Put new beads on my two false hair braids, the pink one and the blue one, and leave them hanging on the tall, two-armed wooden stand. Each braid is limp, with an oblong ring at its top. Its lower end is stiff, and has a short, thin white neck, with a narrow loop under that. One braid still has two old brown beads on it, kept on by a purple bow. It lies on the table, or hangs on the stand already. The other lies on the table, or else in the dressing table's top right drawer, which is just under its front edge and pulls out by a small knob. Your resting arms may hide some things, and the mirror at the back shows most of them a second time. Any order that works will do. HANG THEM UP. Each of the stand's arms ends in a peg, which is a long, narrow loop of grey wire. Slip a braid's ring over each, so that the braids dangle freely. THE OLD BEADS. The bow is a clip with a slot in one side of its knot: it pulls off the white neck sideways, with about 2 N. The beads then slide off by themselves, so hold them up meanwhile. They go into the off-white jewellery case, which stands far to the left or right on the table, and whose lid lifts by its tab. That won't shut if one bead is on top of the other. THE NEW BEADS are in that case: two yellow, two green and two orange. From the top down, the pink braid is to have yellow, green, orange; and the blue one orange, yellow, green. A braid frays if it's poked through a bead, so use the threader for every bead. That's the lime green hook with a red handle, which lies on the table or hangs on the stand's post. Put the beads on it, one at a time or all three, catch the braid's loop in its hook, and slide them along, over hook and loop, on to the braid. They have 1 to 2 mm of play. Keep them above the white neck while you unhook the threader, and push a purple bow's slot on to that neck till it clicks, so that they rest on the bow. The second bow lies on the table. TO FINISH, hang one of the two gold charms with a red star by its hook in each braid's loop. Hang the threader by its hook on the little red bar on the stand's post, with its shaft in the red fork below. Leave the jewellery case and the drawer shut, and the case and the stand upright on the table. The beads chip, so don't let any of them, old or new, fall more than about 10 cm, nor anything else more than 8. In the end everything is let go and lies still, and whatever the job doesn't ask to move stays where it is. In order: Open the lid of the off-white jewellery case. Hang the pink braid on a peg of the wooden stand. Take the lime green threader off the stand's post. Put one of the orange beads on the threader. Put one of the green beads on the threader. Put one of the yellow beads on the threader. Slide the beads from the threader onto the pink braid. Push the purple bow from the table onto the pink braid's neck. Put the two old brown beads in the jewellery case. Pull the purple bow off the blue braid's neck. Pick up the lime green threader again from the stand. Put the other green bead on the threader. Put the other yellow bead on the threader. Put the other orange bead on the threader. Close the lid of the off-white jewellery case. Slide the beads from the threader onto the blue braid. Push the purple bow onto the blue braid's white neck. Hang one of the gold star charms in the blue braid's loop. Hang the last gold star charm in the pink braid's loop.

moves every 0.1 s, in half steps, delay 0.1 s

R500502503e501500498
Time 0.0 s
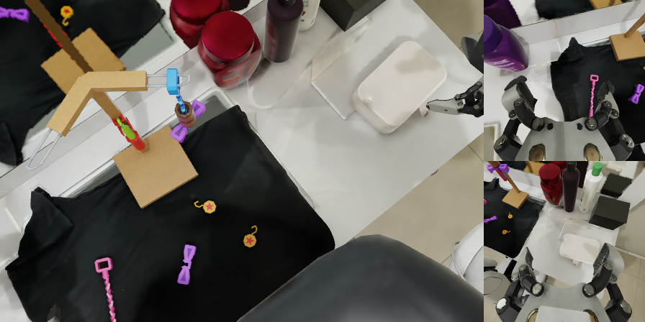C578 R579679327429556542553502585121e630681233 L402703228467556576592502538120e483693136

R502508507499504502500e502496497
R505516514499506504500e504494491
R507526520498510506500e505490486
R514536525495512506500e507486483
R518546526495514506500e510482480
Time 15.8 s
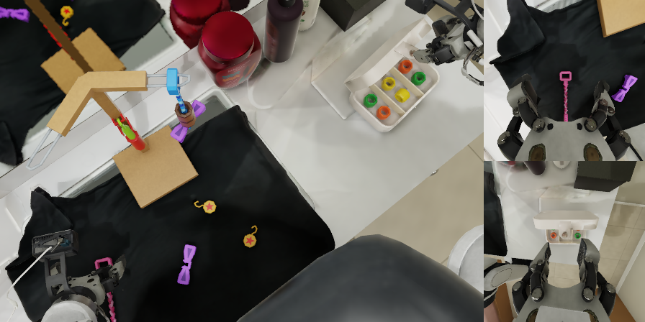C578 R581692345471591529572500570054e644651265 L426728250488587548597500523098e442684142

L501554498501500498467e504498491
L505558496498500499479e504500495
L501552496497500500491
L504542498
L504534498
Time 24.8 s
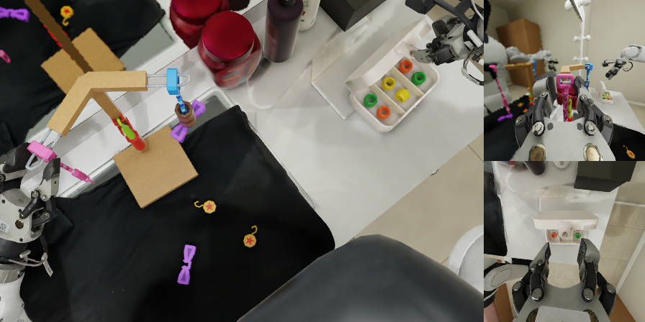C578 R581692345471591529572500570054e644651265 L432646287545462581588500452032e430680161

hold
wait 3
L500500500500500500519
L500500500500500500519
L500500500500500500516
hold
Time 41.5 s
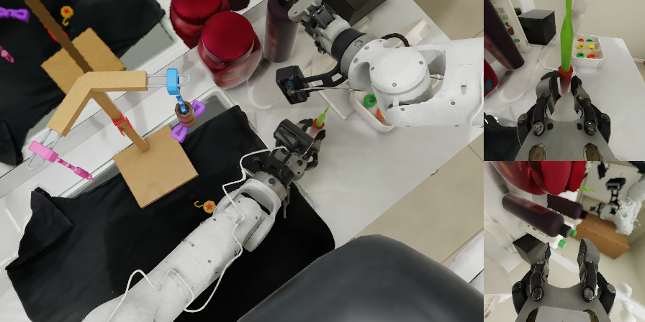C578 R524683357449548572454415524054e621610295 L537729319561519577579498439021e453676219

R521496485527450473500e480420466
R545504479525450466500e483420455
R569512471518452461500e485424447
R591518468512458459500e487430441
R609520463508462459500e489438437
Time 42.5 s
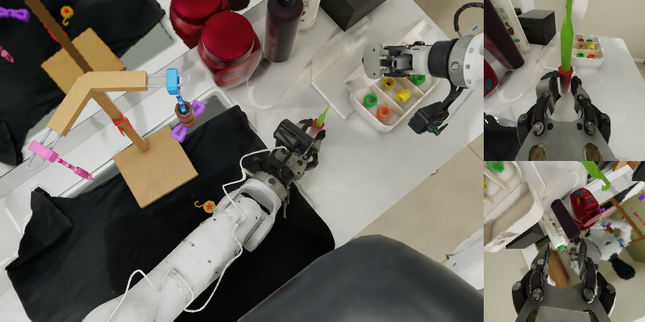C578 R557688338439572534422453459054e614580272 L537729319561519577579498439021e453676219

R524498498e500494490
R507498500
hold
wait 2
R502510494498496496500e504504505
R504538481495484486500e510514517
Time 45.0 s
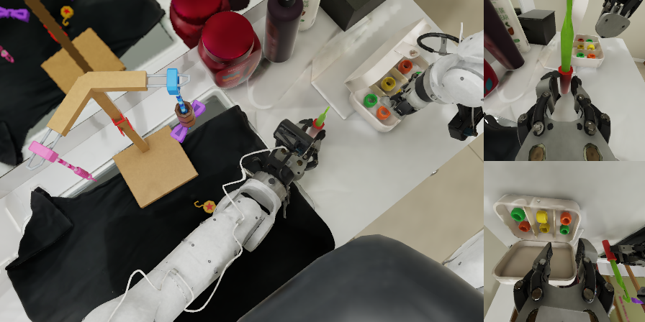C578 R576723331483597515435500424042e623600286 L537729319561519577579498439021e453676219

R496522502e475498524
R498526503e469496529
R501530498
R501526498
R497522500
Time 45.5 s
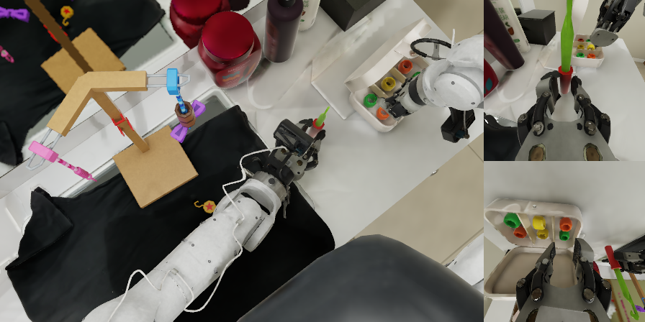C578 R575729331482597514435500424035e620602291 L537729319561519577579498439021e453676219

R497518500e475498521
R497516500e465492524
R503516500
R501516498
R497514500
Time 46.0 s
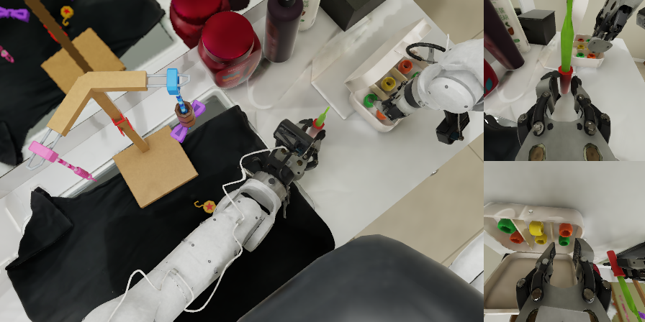C578 R575734332482597514435500424035e616603295 L537729319561519577579498439021e453676219

R497512500e473496517
R499510502e466490520
R503510500
R501510498
R497508500
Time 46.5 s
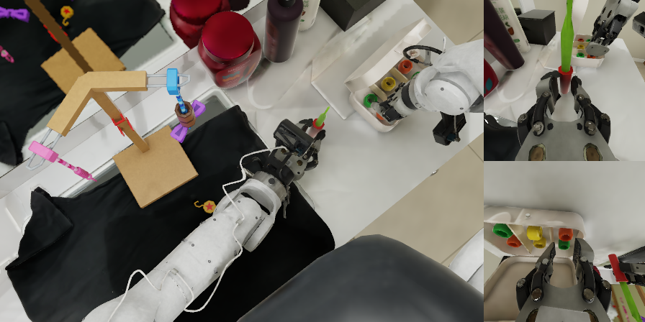C578 R575736332482597514435500424035e612604298 L537729319561519577579498439021e453676219

R499508502e475496514
R499508502e468494516
R503510500
R500510497
R497508500
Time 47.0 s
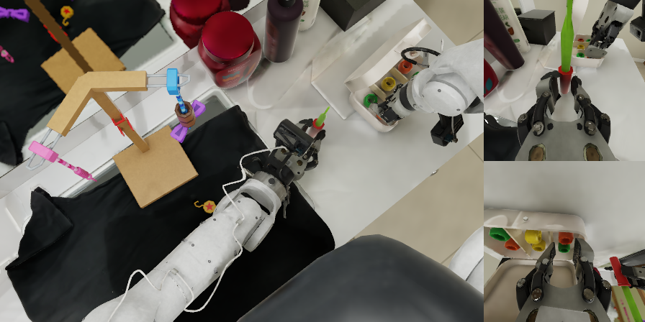C578 R574739332483597514435500424035e609604301 L537729319561519577579498439021e453676219

R499508502e479498512
R500508500e473498513
R504510498
R504506498
R504504495498502499467
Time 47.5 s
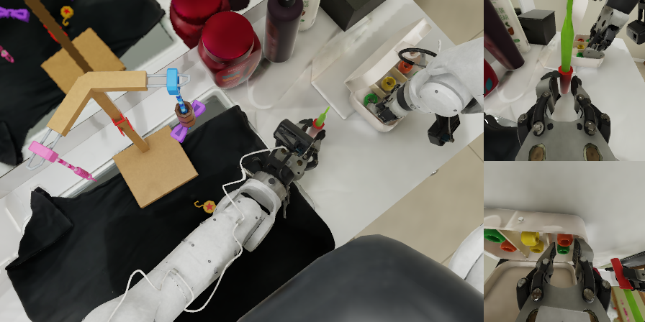C578 R574740333482597515435500424033e606604302 L537729319561519577579498439021e453676219

R504504495498502499468
R502502497500500500473
R502502497500500500474
R504502498500500500474
R500500500
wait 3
R501490498
R502480497
R502472497
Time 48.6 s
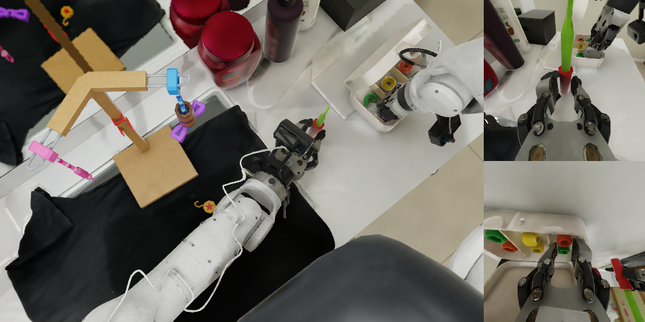C578 R574739332482597515435500424027e605603302 L537729319561519577579498439021e453676219

R502470497
R502468497e481466489
R502468497e479466487
R501480498
R501482498
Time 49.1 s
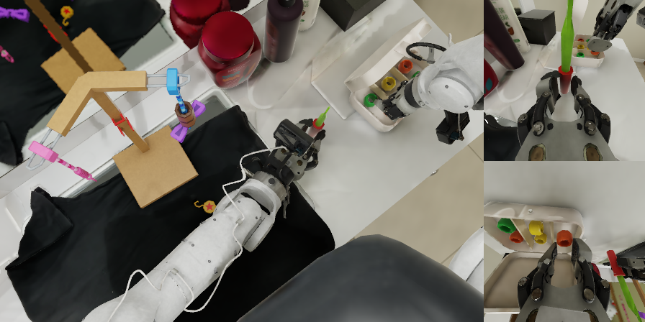C578 R575733332482597515435500424027e603597299 L537729319561519577579498439020e453676219

R501476496
R501482498
R498492499
hold
hold
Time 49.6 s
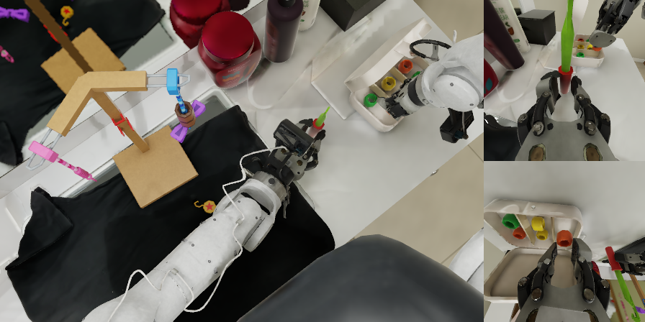C578 R575730331482597515435500424027e602594297 L537729319561519577579498439020e453676219

R498488493
R494478488
R495480489
R494480491
R494476488500498500490
R489474487
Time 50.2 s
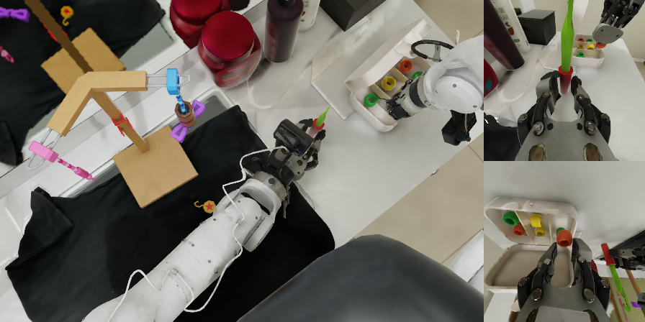C578 R574725329482597515435500424027e601590295 L537729319561519577579498439020e453676219

R491474486
R491472486
R493476490500498500490
R489478492
R484478491
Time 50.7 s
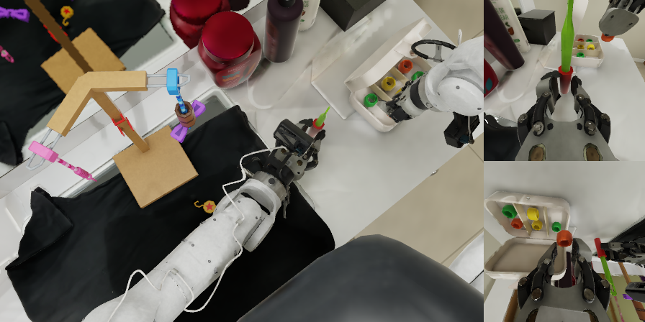C578 R572719326482597515436500423027e600585290 L537729319561519577579498439020e453676219

R480476490500498503490
R482474491502496501490
R486480492
R482480494
R480478493
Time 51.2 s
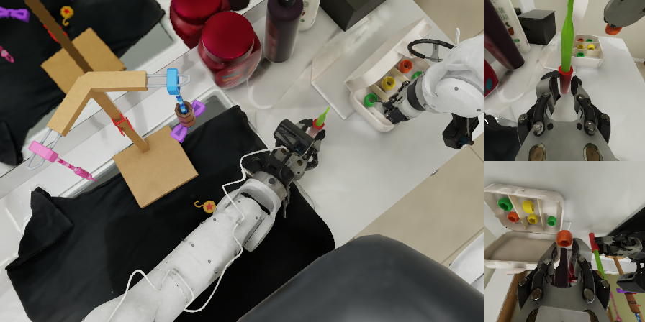C578 R568714324482597514437500422027e599581286 L537729319561519577579498439020e453676219

R478476493500496500490
R479476495
R481480496
R481480496
R478480493500498503490
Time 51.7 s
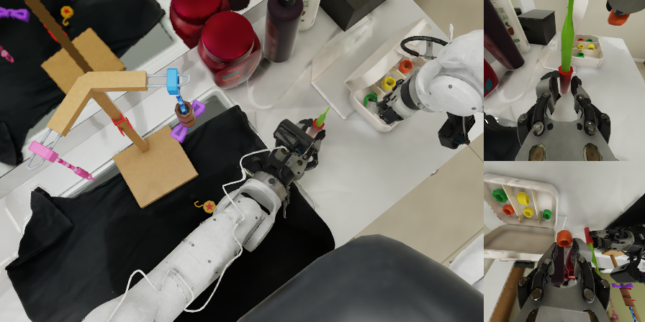C578 R564709322482597514438500421027e597577282 L537729319561519577579498439020e453676219

R478478493
R478478493500496500490
R479480495
R479482495
R479480495
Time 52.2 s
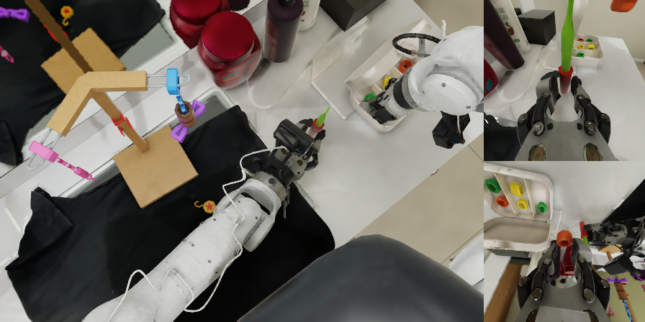C578 R559705321482597513440500420027e596575279 L537729319561519577579498439020e453676219

R476478495
R476478495502496501490
R481482496
R481482496
R478480493
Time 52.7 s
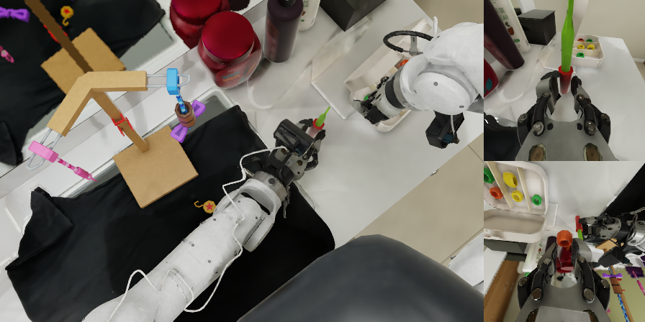C578 R554700320481597513441500419027e595573276 L537729319561519577579498439020e453676219

R476480495500496500490
R476480495
R480482497
R477482501
R477482501502498501490
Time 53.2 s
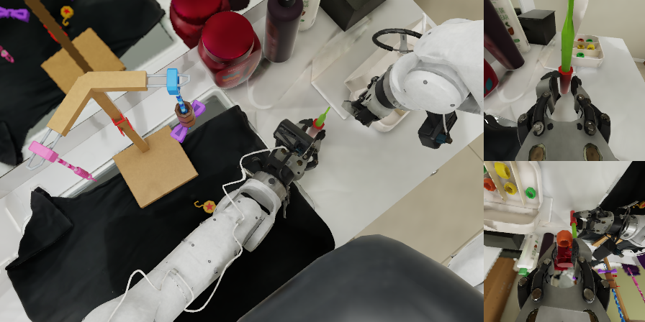C578 R549696318481597512442499418027e594571273 L537729319561519577579498439020e453676219

R474480501
R474480501502498501490
R479482502
R482488504503498500490
R481492506
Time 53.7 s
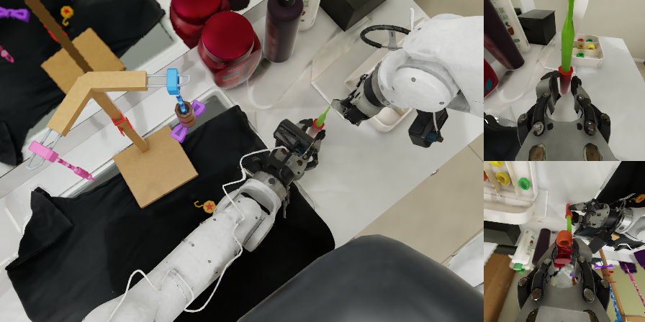C578 R543692318480597513443499417027e593570272 L537729319561519577579498439020e453676219

R482496504
R485496504
R486496505500498500490
R486496505
R489498502
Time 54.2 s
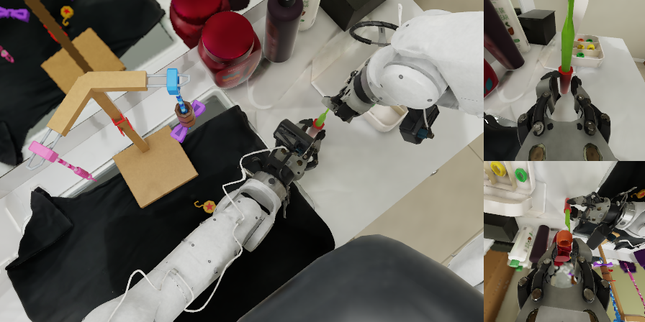C578 R539691319480597513444500417027e591570273 L537729319561519577579498439020e453676219

R489498502
R490498503
R492498504
R496498502
R496500502
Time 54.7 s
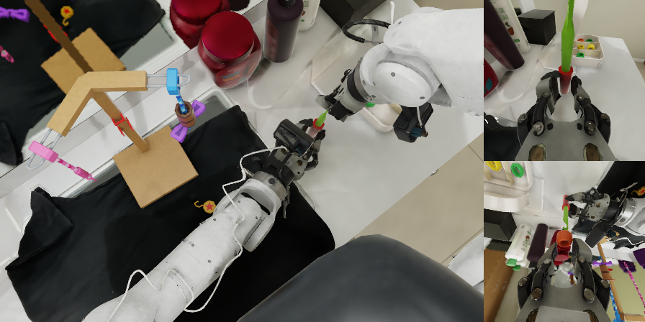C578 R537690319480597513445500417027e590570274 L537729319561519577579498439020e453676219

R493500502
R492500504500498500490
R492500504
R492500504
R490500503
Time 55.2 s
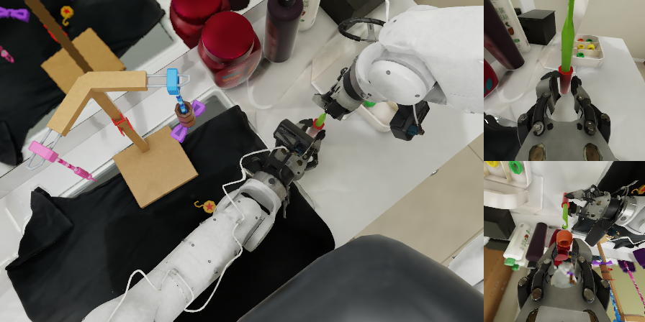C578 R535690319480597513445500416027e589571274 L537729319561519577579498439020e453676219

R490500503
R492500504
R495500504
hold
hold
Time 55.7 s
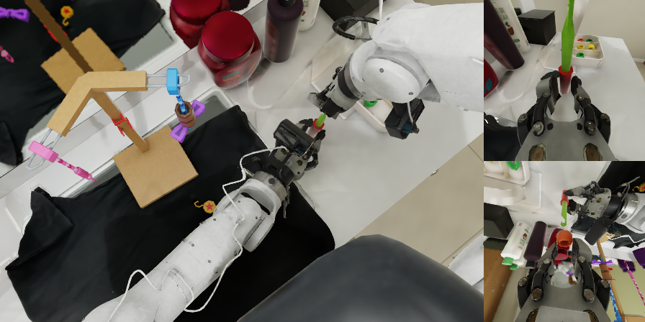C578 R534690320480597512445499416027e588571276 L537729319561519577579498439020e453676219

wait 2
R502510501
R504520501
R506528499499500502490
R505532496
R506532495
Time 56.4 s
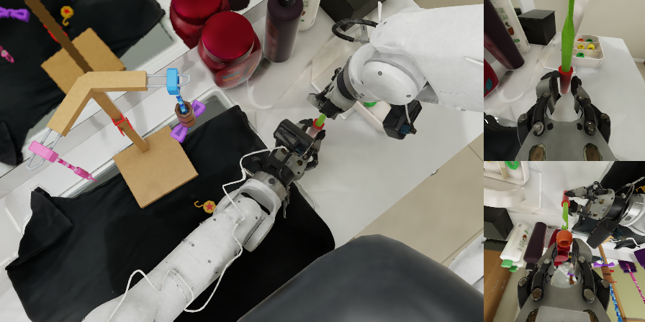C578 R534694321479597513445499416027e587572278 L537729319561519577579498439020e453676219

R504520495
R502518497
R501522498
R501524498
R500522497
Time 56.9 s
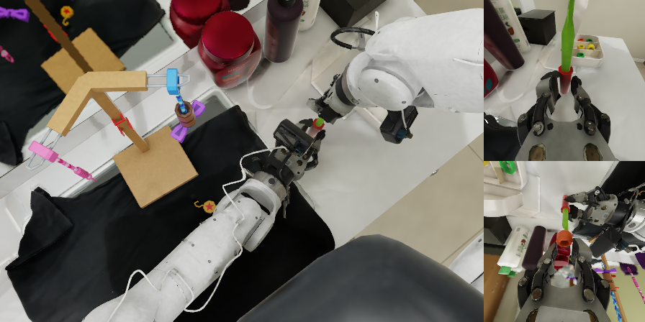C578 R534700320479597513445499416027e585574282 L537729319561519577579498439020e453676219

R498518499
R498516499
R500514500
R500514500
R500514500
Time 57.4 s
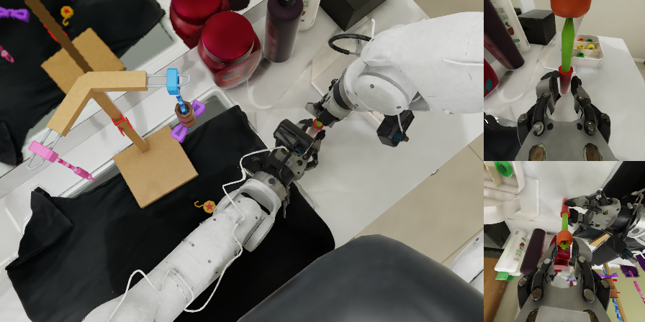C578 R534703320479597512445499416027e584576285 L537729319561519577579498439020e453676219

R498512499
R497510500
R497508500
R499508502
R500508500
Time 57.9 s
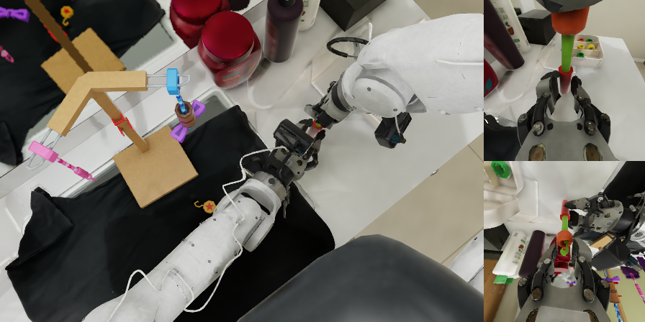C578 R534706320480597512445499416027e583577287 L537729319561519577579498439020e453676219

R500506500
R498508499
R498508499
R498508499
R499508502
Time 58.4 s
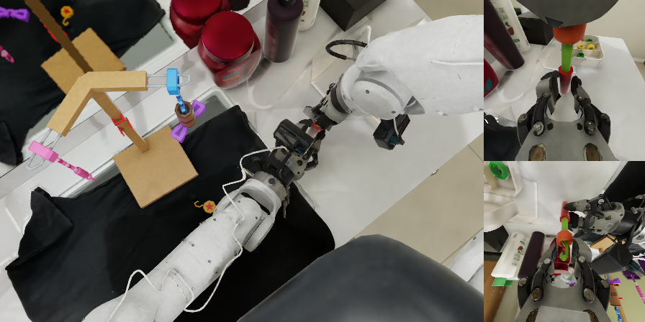C578 R534708320480597512445499416027e582578289 L537729319561519577579498439020e453676219

R499510502
R499510502
R498508499
R498502499
R500500500
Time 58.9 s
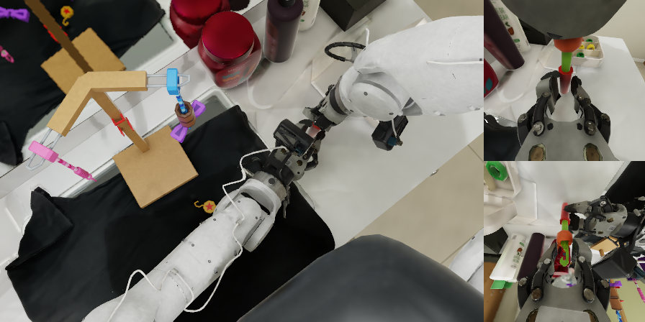C578 R534710320480597512445499416027e581579290 L537729319561519577579498439020e453676219

hold
hold
R500500500500498503514
R500500500500500503507
R500500500500500500505
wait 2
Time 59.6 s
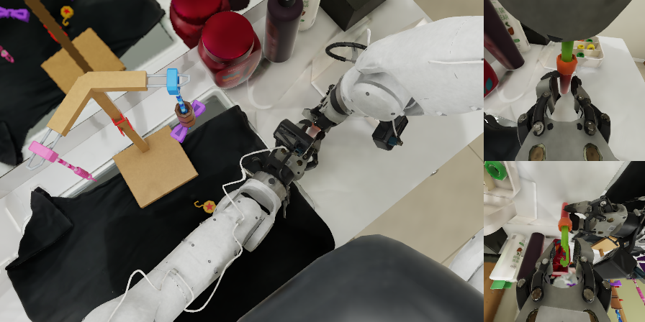C578 R534710320479597512445499416035e582579290 L537729319561519577579498439020e453676219

hold
R500488500
R501476498
R501472498
R501474498
R501472498
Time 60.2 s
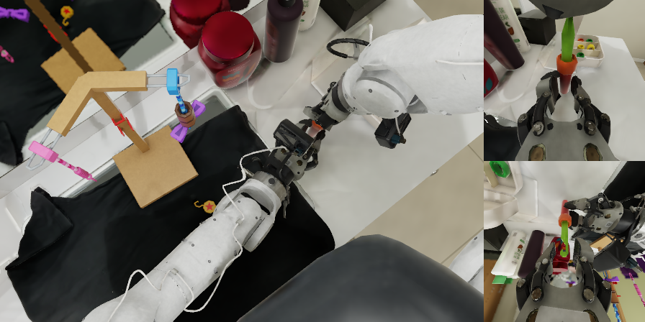C578 R534706320479597512446499416035e583577287 L537729319561519577579498439020e453676219

R503470500
R503468500
R503468500
R500470500
R500474500
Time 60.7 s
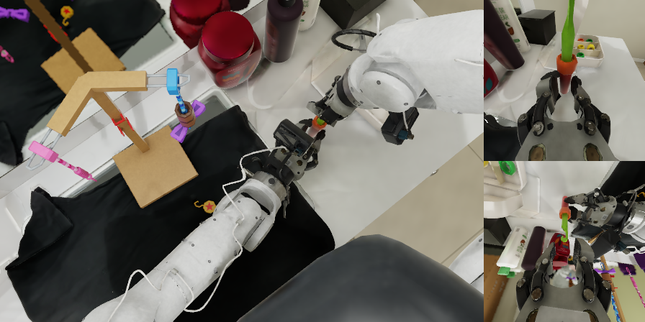C578 R535698320479597512446499416035e586574281 L537729319561519577579498439020e453676219

R501474498
R501472498
R500474500
R502484501
R502494501
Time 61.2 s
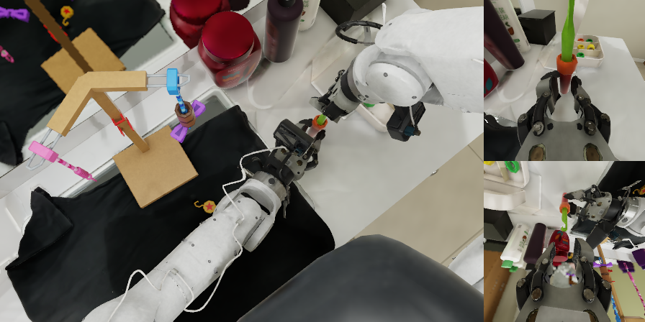C578 R535692320479597512446499416035e589572277 L537729319561519577579498439020e453676219

hold
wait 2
R518504509501504498500e509502502
R565518530503510492500e527510507
R623536546506518485500e548520513
R660552546505524479500e561526515
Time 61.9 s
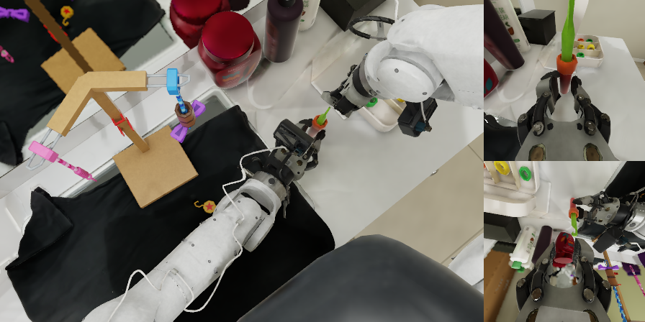C578 R544694324484597516442503418035e592573277 L537729319561519577579498439020e453676219

R665560525501522478500e564532515
R642556505499518482500e556530511
R592538496498512489500e538520506
R538516496498506496500e516510502
R508504499
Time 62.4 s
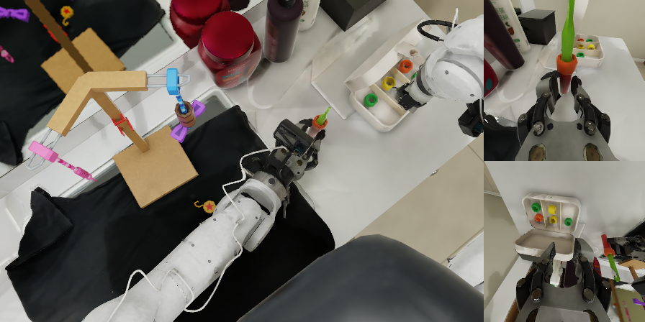C578 R577706328501598518433514427035e605579280 L537729319561519577579498439020e453676219

hold
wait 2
R495510506502500504500e507510510
R484538518506500509500e521534533
R473570527509502514500e535564558
R467594525510502520500e543590566
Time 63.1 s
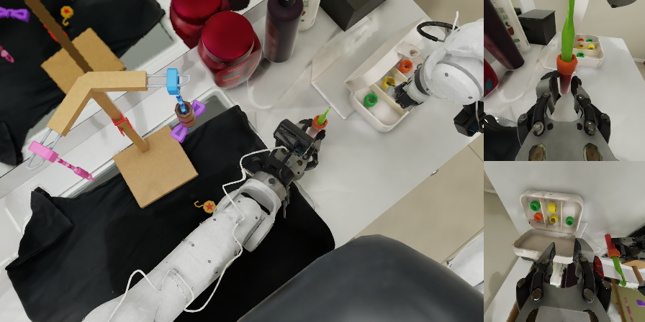C578 R575711332497598522432514428035e608584283 L537729319561519577579498439020e453676219

R470598520510504520500e546598559
R482586511508506516500e540590544
R489558505506506512500e525562523
R497526498501502506500e510526510
R500508497
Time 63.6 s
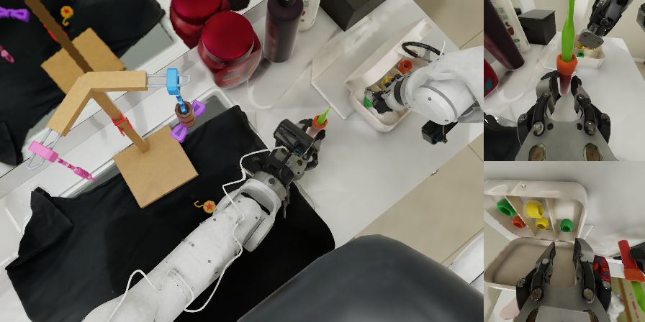C578 R570729336485594531428510432035e617602294 L537729319561519577579498439020e453676219

hold
hold
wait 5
R499508502
R499516504
R500518503
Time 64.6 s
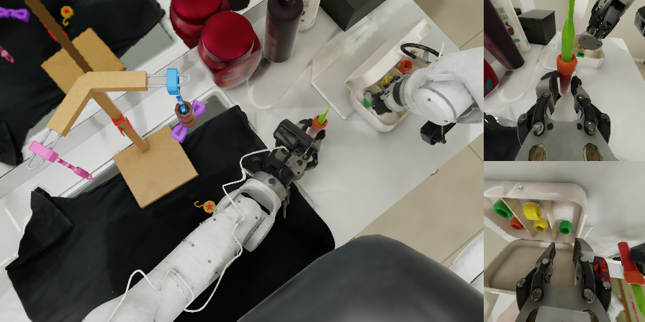C578 R569731336484594530428510431035e617604295 L537729319561519577579498439020e453676219

R500518503e480502517
R500516503e473498520
R503514502
R502514501
R498512503
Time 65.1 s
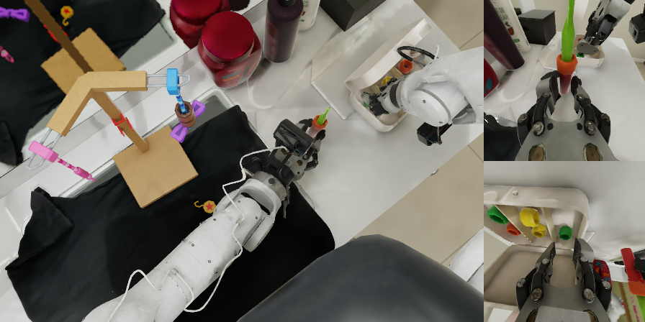C578 R569735337484594530428510431035e614606299 L537729319561519577579498439020e453676219

R499510502e481500513
R500508503e476496512
R503510502
R500508503
R499508502
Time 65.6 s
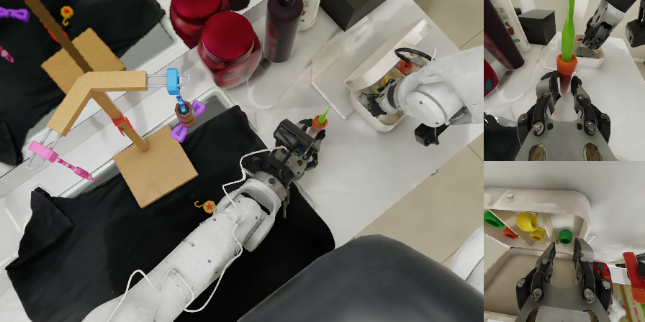C578 R569737338484594530428510431035e611607301 L537729319561519577579498439020e453676219

R499508502
R499508502e483500510
R499508502e479498512
R500510500
R500510497
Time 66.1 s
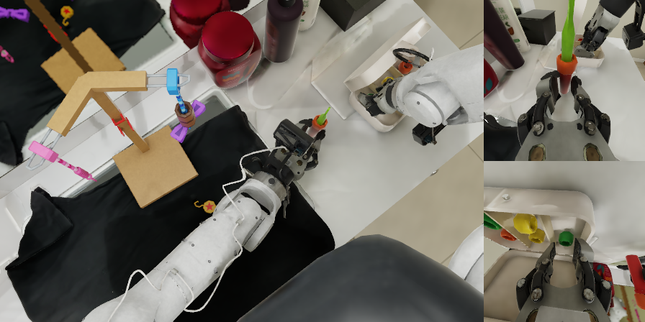C578 R569739339484594531428510432034e609608302 L537729319561519577579498439020e453676219

R500510497
R501508496
R502506494500502500467
R503500492498502499468e492494501
R502498494497500500475e490492503
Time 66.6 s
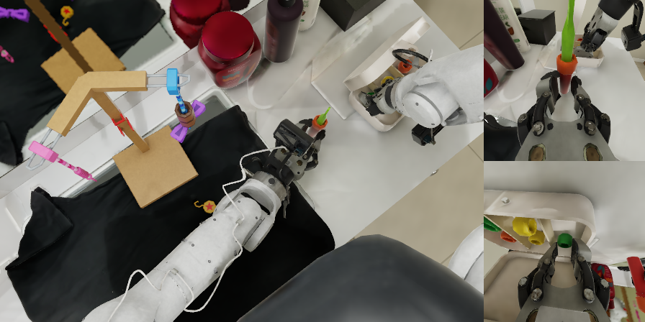C578 R569740339485594531427511432026e609608303 L537729319561519577579498439020e453676219

R501500496500500500475
R501500498501500498475
hold
hold
hold
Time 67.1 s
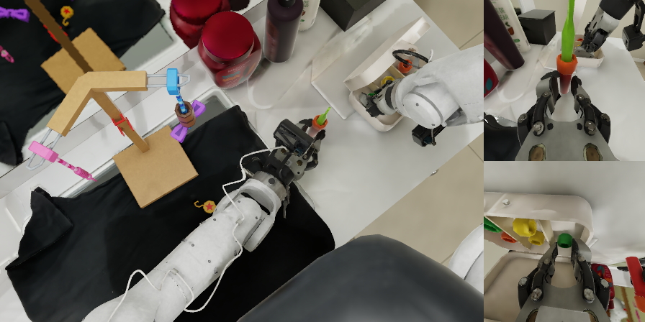C578 R569740338485594530428510432026e608607303 L537729319561519577579498439020e453676219

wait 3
R501490498
R502480497
R501472498
R501470498
R502468497
R502468497
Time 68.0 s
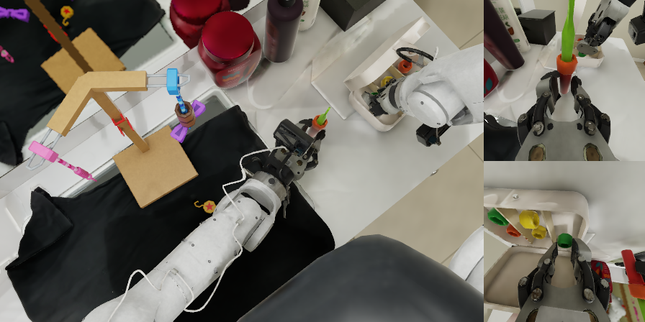C578 R570734337485594530428511432026e607602301 L537729319561519577579498439020e453676219

R500480500
R500482500
R502478497
R501482498
R499492502
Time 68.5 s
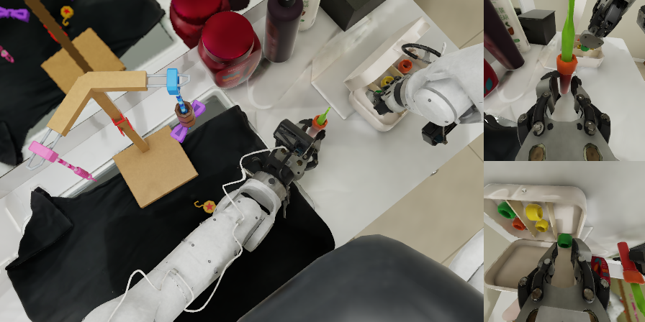C578 R570729336485594530428511432026e607597298 L537729319561519577579498439020e453676219

R500498500
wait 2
R498490496
R498480489
R498480489
R495480489500498503490
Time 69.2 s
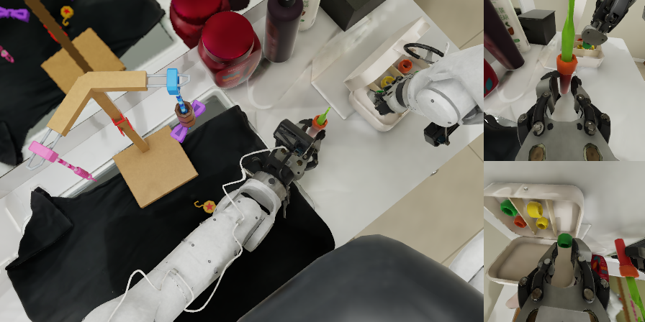C578 R570726335485594530428511432026e607594296 L537729319561519577579498439020e453676219

R495478486
R495474486502498501490
R494474488500496500490
R494474488
R495474486
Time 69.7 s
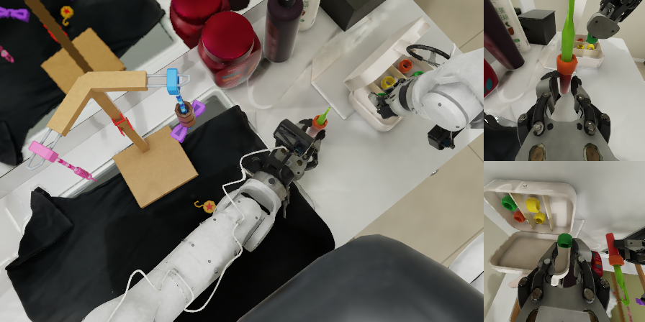C578 R569721331483594530429510430026e606589291 L537729319561519577579498439020e453676219

R495480489
R492480491502498501490
R489478492502496501490
R485476489
R487476491500496500490
